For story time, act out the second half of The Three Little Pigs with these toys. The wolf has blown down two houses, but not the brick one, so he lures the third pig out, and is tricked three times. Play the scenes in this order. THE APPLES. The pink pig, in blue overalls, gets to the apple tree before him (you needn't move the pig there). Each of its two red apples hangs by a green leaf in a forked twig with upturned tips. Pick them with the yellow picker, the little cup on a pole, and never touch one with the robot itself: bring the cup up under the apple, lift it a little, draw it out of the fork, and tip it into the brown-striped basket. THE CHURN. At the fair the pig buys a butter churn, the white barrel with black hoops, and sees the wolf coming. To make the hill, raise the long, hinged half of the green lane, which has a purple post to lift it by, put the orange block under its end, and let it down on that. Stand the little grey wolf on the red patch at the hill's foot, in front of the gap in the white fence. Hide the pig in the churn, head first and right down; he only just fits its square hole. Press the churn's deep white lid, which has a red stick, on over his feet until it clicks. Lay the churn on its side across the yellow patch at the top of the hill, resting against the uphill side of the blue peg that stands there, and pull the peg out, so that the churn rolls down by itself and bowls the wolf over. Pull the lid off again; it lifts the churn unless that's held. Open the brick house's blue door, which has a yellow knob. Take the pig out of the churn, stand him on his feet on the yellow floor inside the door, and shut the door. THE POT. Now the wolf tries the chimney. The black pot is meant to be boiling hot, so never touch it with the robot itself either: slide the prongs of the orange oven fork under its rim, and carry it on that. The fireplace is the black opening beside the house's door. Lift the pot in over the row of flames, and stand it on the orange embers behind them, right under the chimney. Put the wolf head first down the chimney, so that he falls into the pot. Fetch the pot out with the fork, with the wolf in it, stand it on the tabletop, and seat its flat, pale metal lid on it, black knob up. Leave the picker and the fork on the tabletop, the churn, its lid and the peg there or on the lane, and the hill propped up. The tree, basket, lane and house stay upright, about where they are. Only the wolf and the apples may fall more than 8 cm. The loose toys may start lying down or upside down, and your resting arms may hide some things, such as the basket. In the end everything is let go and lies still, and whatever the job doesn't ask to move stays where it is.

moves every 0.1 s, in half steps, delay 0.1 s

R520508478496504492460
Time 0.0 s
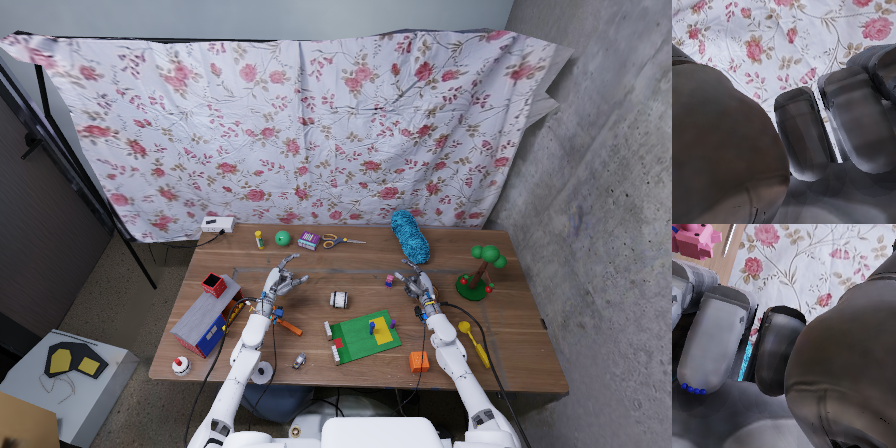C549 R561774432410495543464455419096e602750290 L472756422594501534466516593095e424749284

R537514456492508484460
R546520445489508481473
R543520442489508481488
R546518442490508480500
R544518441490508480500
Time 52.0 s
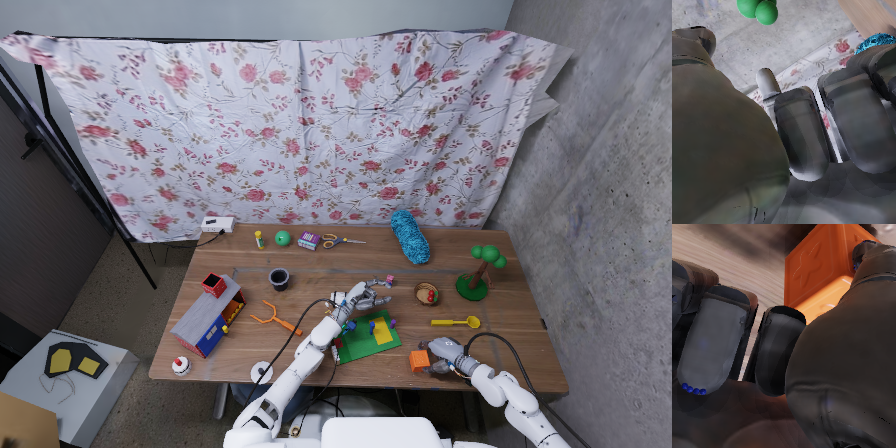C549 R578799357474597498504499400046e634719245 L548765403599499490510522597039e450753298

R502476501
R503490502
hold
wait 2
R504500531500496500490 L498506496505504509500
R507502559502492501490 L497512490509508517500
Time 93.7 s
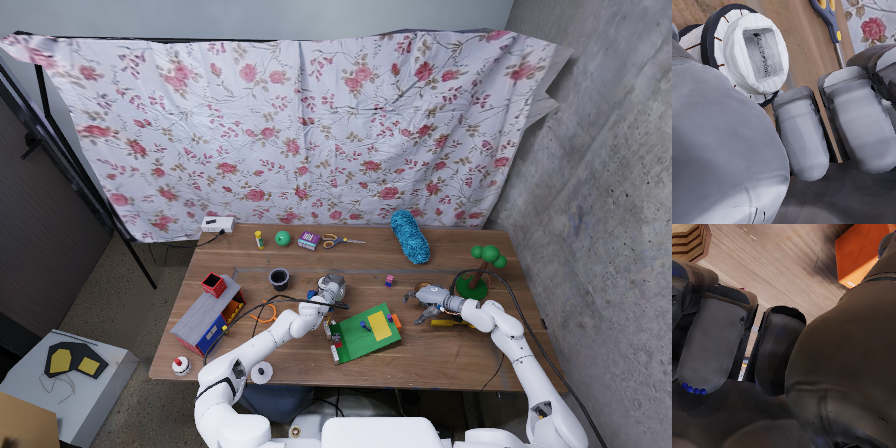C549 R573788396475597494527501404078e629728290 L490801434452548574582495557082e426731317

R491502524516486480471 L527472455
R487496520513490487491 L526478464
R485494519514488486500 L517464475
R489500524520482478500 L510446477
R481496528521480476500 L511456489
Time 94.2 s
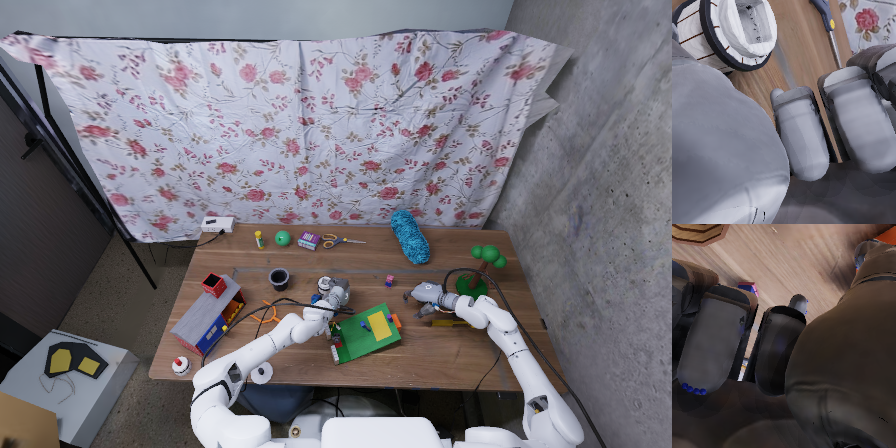C549 R572790402493600506539508408049e628728293 L495793425452548573582496557082e424731316

R481496531520482478500 L506478499
R479496530521480476500 L496494502
R481496528521480476500 L496496502
R479496527521480476500 L496496502
R481498528521480476500 L496496502
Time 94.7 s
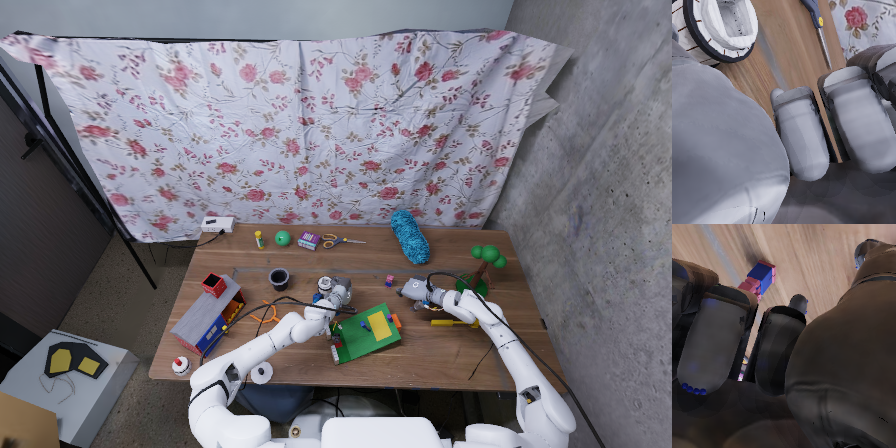C549 R569790409511597523554513417049e626728298 L496791425452548574582495557083e423730316

R479498527521480476500 L499496502
R481498528521480476500
R479498527520480478500
R479500527519482476500
R479500527520482475500
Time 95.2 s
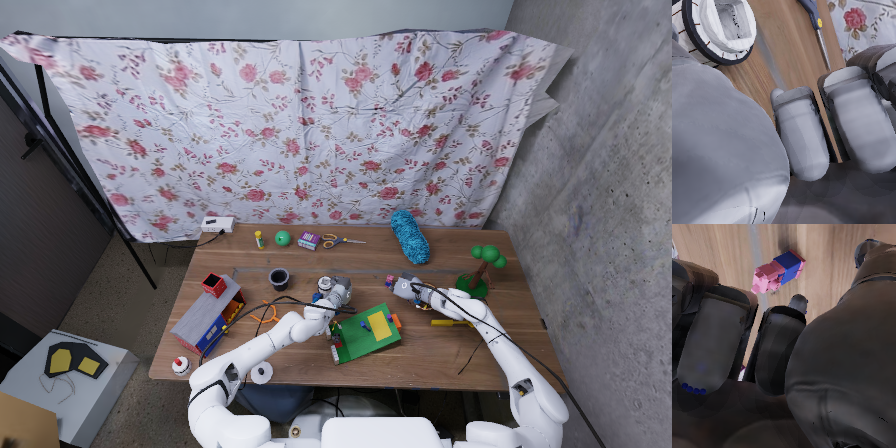C549 R566791417529584546571513431049e623728303 L496791425452548574582495557083e422730316

R479500527521480476500
R481500528521480476500
R482500526521482476500
R484498513513488487500
R484500510509490489500
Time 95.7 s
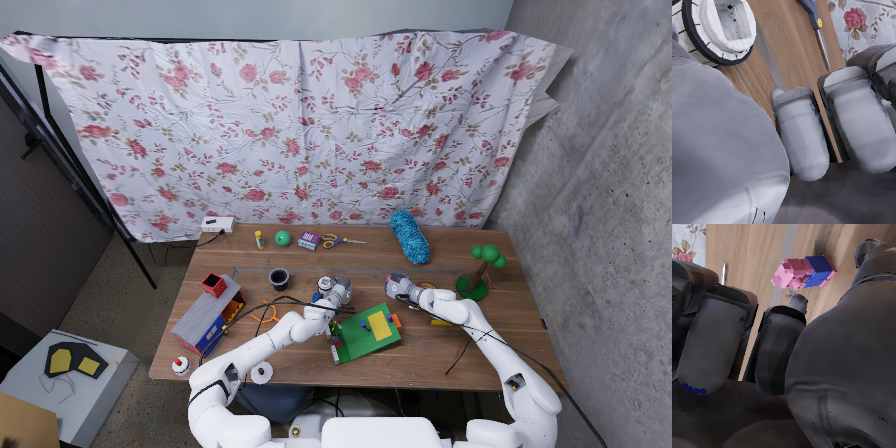C549 R563791423536569563582509444049e621728306 L496791425452548574582495557083e422730316

R491500518512488484500
R486500517513488487500
R493502509506494492500
R494502508506494492500
R496500512509492489500
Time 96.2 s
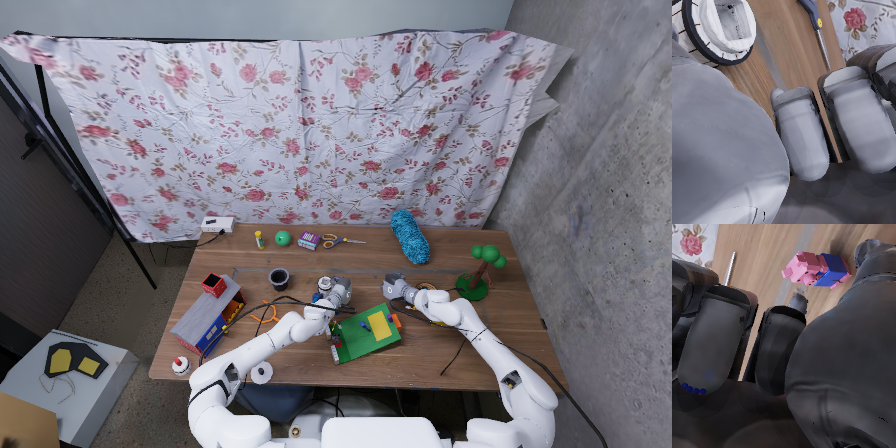C549 R562791426537559572587504451049e620728308 L496791425452548574582495557083e422730316

R491502511509492489500
R490500513510492487500
R493500509506494492500
R495500503
hold
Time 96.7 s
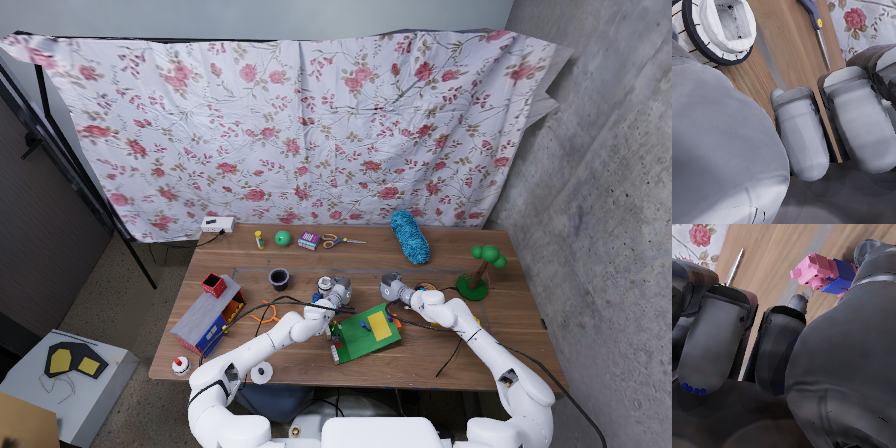C549 R560791429538551577590499457049e619728309 L496791425452548574582495557083e422730316

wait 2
R485510516
R471520528
R470524532502500501500
R480524532
R496522528
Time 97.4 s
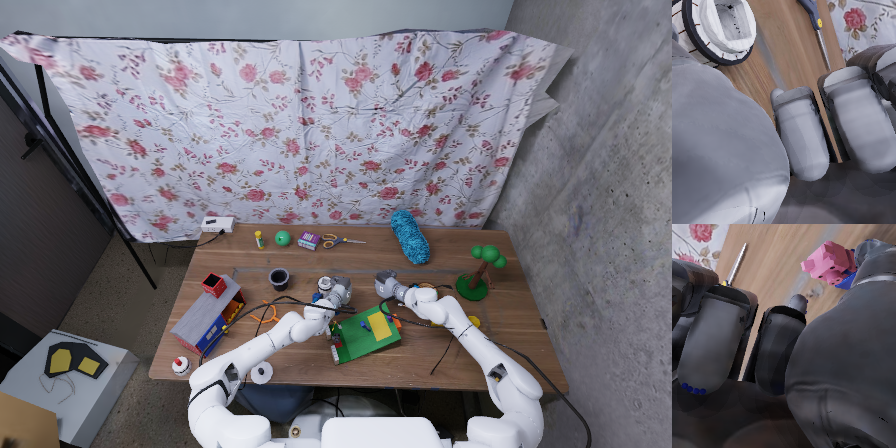C549 R556795434537550578590500457049e613730313 L496791425452548574582495557083e422730316

R504516524
R510512523
R510512523
R507508513500500500460
R503504505500500500460
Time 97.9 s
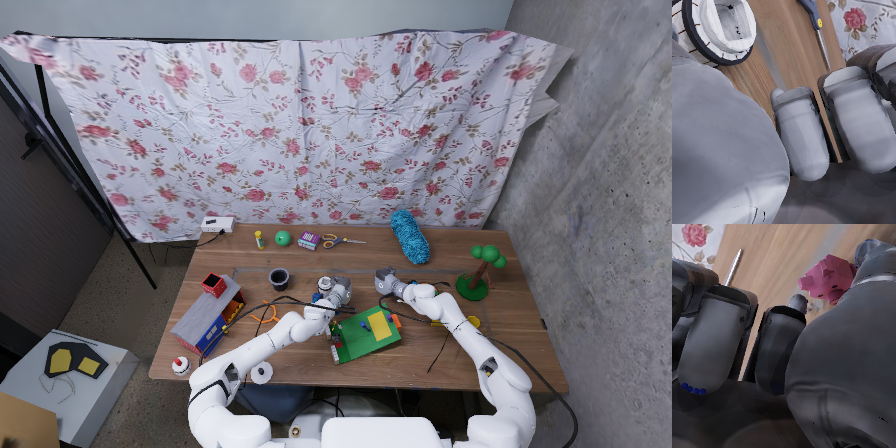C549 R557799440538550578590500457023e609730317 L496791425452548574582495557083e422730316

R500500500500500500478
R500500500500500500481
R498500499500500500481
R498500499500500500481
R500482500
R501466498
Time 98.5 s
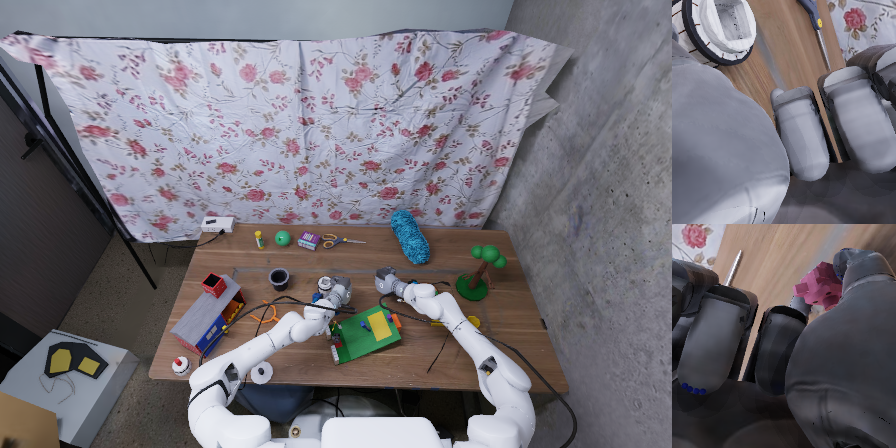C549 R557799440537550578590500457022e609729317 L496791425452548574582495557083e422730316

R503452502
R503448505
R502466504
R503484505
R503496502
